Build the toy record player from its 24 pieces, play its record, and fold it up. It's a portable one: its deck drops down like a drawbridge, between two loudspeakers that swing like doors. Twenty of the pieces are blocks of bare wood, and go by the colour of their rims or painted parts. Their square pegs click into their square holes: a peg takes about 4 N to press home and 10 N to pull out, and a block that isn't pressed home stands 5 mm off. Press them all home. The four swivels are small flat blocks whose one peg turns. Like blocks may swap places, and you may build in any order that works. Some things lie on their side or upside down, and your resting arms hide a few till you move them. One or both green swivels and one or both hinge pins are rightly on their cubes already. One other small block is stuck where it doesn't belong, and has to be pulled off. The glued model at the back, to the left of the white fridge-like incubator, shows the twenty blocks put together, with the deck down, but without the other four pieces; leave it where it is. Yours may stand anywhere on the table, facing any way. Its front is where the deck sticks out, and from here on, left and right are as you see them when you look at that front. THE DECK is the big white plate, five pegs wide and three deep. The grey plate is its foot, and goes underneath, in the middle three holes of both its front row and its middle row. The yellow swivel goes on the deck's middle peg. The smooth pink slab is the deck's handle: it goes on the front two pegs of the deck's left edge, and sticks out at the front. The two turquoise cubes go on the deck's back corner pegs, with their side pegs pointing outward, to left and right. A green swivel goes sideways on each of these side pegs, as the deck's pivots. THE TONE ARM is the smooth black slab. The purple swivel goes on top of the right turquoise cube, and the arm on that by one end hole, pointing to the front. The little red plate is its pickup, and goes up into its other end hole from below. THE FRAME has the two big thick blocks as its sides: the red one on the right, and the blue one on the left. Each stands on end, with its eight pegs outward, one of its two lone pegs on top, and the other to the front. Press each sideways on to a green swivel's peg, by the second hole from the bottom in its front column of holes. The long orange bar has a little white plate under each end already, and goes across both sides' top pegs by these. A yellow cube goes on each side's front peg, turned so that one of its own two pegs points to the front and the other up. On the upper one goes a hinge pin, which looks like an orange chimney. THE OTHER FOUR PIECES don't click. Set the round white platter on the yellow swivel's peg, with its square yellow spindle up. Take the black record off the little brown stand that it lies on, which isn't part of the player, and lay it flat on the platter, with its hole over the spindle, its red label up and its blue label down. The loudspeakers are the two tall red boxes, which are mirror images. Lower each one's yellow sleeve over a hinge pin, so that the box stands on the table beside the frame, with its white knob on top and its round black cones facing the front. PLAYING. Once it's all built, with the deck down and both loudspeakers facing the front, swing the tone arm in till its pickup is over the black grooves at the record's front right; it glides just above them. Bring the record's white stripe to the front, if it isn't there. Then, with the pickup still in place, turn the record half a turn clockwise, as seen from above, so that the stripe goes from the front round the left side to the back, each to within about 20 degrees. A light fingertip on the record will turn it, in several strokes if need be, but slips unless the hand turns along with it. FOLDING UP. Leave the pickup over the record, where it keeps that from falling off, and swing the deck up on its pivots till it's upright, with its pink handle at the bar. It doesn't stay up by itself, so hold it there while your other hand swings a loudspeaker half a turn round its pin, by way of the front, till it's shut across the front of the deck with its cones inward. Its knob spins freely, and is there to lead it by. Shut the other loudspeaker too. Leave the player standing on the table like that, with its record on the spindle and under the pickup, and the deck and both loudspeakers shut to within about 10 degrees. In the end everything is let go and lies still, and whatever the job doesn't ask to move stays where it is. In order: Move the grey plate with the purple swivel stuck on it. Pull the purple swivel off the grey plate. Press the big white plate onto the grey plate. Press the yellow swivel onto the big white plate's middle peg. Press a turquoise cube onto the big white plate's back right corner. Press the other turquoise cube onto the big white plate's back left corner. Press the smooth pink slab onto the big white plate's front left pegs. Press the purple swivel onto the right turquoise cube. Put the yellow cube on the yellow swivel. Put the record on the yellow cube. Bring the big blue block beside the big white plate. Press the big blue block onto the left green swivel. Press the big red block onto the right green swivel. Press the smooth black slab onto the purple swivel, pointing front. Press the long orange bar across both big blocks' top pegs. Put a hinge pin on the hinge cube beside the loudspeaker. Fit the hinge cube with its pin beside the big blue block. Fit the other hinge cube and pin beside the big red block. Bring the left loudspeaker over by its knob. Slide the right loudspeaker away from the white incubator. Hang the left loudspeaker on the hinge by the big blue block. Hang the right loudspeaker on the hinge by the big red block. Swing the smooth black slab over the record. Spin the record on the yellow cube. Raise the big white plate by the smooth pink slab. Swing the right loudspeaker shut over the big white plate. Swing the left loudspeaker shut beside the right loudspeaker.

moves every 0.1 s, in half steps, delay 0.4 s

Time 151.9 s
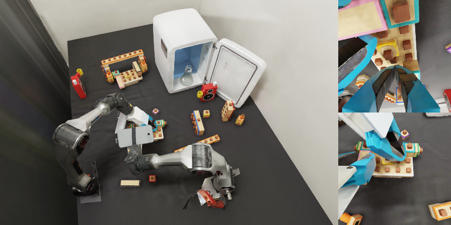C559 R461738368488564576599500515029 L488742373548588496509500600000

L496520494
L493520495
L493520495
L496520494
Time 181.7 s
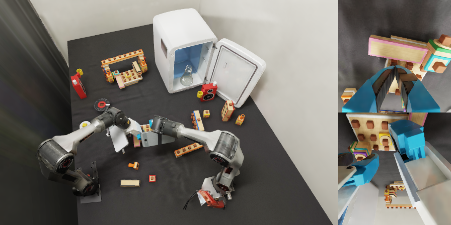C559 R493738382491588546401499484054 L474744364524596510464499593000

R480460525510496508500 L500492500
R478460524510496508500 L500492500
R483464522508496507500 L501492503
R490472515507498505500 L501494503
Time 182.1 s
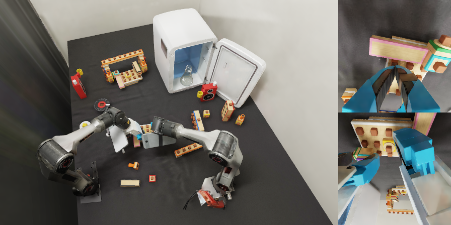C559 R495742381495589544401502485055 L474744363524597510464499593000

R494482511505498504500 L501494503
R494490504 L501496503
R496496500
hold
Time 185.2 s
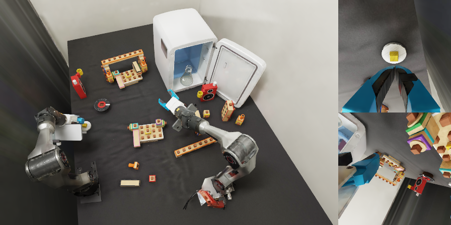C559 R502723415469560574435543438055 L387740383502594535400499508000

L501512498
L501508498
L500504500
hold
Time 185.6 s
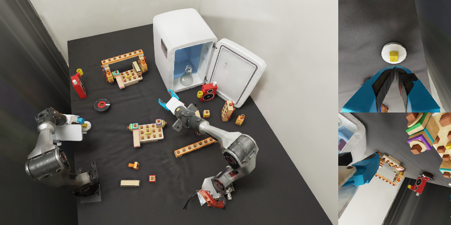C559 R502723415469560574435543438055 L387741383502593535400499508000

hold
hold
hold
L501512503500500500540
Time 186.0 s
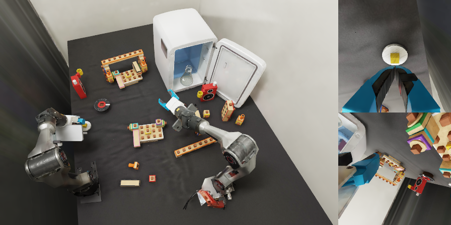C559 R502723415469560574435543438055 L387742383503594535400500507005

L502526505500502500540
L502534507500502500536
L502534507500502500515
L501530509
L501526509
L502520507
L502516505
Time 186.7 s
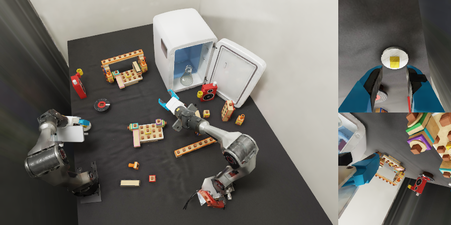C559 R502723415469560574435543438055 L387747383503594535400500508045

L505508504
L505504504
L506500502
L506500502
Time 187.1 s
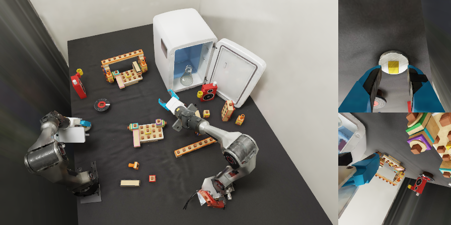C559 R502723415469560574435543438055 L387751384503594535400500507045

L506500502
L506500502
L504500501
hold
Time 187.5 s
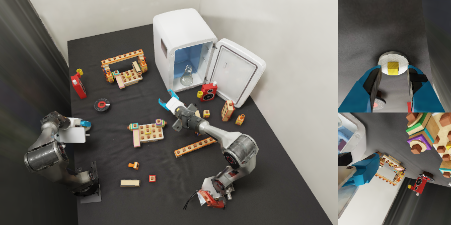C559 R502723415469560574434543438055 L387751384503594535400500507045

L502500501499502502460
L500500500499502502460
L500500500500500500468
L496500499499500502481
L496500499499500502482
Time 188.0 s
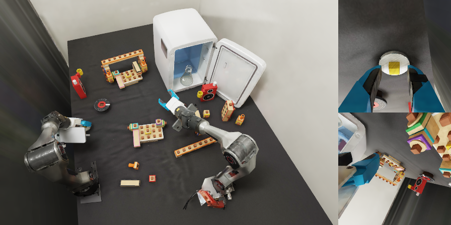C559 R502723415469560574434543438055 L387751384503594535400500508031

L496500499500500500482
hold
hold
hold
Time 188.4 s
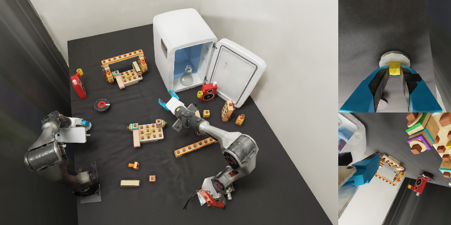C559 R502723415469560574434543438055 L388751385503594535400500509019

hold
L502464501
L506430500500502500490
L544400519503520503490
L578386536505536504490
L622398544507552503490
L647412542507558503490
L662430529506564502490
L670438519506566502490
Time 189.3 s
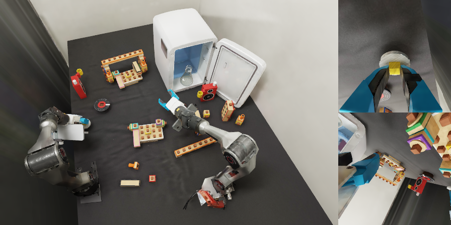C559 R502723415469560574434543438055 L392740387505594534402499518019

L671452504504566501490
L674462492502566501490
L676472476501566498490
L675476465501566498490
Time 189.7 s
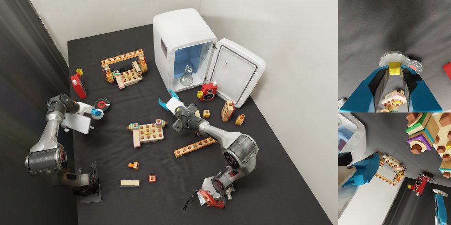C559 R502723415469560574434543438055 L416728393515593534413496549019

L673486449499566497490
L670494440498566499490
L654508430496562499490
L641516425496558500490
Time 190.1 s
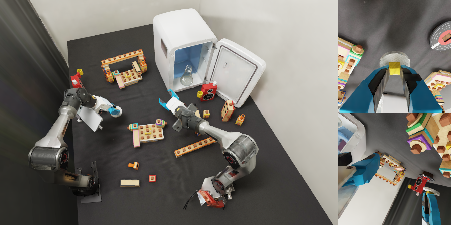C559 R502723415469560574434543438055 L447724390527593526441495581019

L608530427494546500490
L585540433491538501490
L549546454494524500490
L528550472494512498490
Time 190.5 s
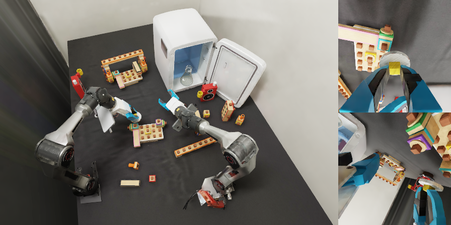C559 R502723415469560574434543438055 L469726381533593515468496595019

L514534486
L511514493
L510500495
L510496495
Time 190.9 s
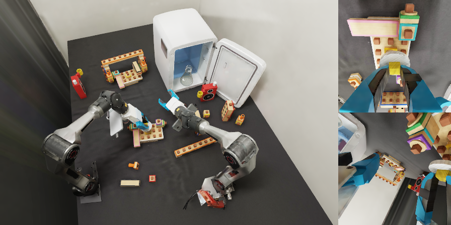C559 R502723415469560574434543438055 L478733372533594506484500599019

L508496495
L508496495
L508498495
L506498496
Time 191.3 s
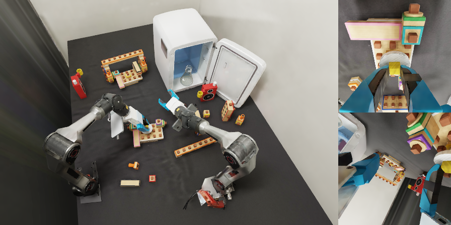C559 R502723415469560574434543438055 L478736372534594505484500599019

L503498497
hold
hold
hold
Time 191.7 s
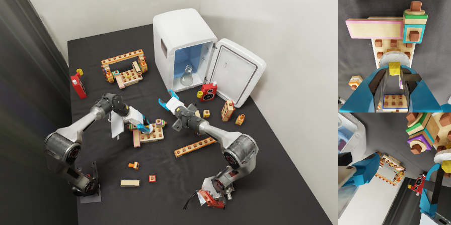C559 R502723415469560574434543438055 L479735372535594505485501599019

L498500499501502503490
L495504496
L497506497
L494508500
L495506502
L497506503
L497508503
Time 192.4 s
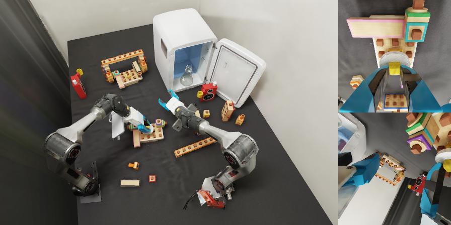C559 R502723415469560574434543438055 L479736371535594504485501599019

L497508503
L497508503
L496508500
L496508500
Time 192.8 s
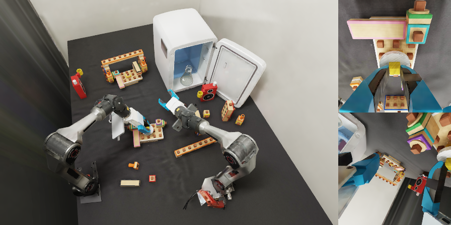C559 R502723415469560574434543438055 L479737371535594504485501599019

L496506499
L496506499
L496506499
L496506499
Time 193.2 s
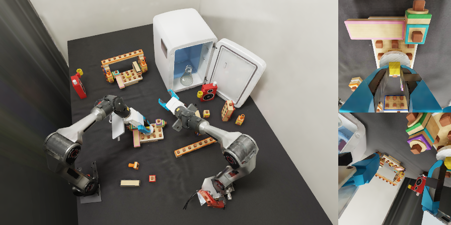C559 R502723415469560574434543438055 L479737371535594505485500599019

L496506499
L496506499
L496504499
L496504499
L496504499
L496504499
L498504499
L498504499
L498504499
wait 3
L500504500
L503510503
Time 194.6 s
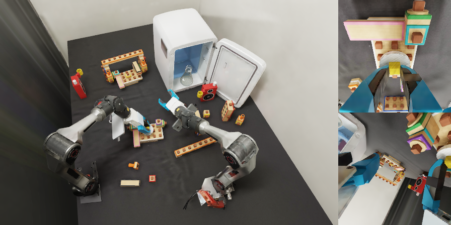C559 R502723415469560574434543438055 L479738371534594505485500599019

L503508503
L502506501
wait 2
L502500501500500500527
L502500501500500500527
L502500501500500500521
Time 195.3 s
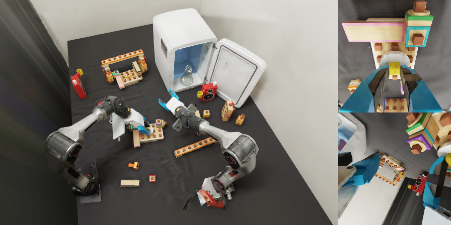C559 R502723415469560574434543438055 L479739371534594505485500599019

L504496501
L504496501
L504496501
L504496501
L504496501
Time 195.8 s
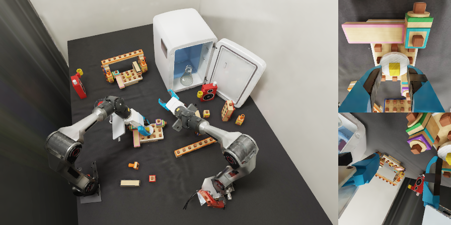C559 R502723415469560574434543438055 L479740371533594504486500599044

L502496501
L501496503
L501496503
L501496503
L501496503
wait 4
L492468504501498498540
R500498500 L485436507503496499540
L456428539502474501540
L425434575504450501540
L391466598500430504533
L374488609500420506516
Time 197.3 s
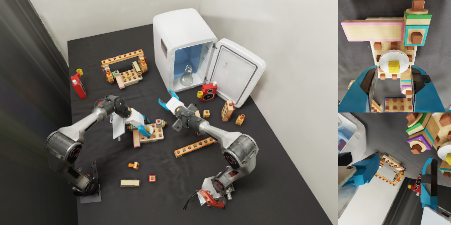C559 R502723415469560574434543438055 L479736372534594504486500599078

L363500603499416504500
L359508599499416504500
L354514595499416502500
L351516591501416503500
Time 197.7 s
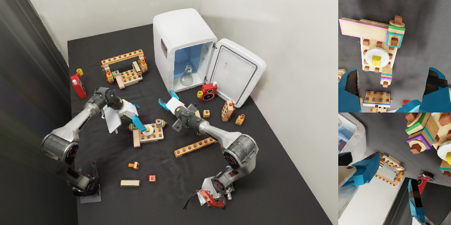C559 R502723415469560574434542438055 L466729385530594515456500590123

L348518582504418501500
L344520574506418500500
L352522564506424500500
L358528554506430500500
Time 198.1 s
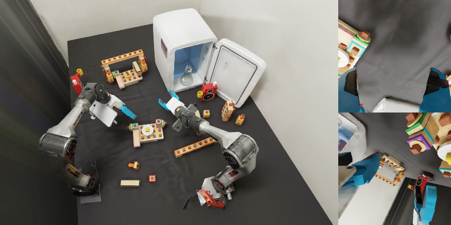C559 R502723415469560574434543438055 L443731399519595524420501560124

L380536541506442500500
L398542534506452500500
L433548524504470501500
L459552519504484501500
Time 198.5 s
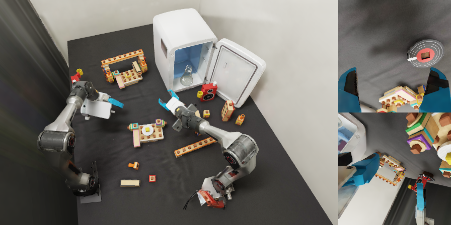C559 R502723415469560574434543438055 L420734410507595531402500520124

L479538511502494501500
L487522506
L490508503
L495504502
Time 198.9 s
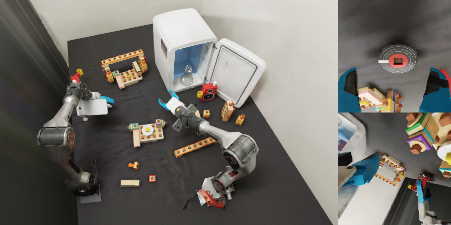C559 R502723415469560574434543438055 L407742414500594534400500500124

L496504500
L496504500
L496504500
hold
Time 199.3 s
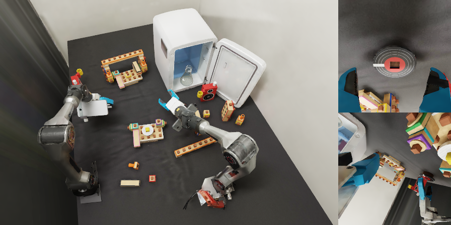C559 R502723415469560574434543438055 L406743415500594534400500499124

hold
hold
hold
L501512503
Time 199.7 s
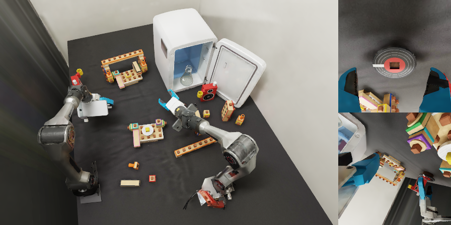C559 R502723415469560574434543438055 L406743415500594534400500499124

L504524506
L504532508
L502536507
L502532507
L501528509
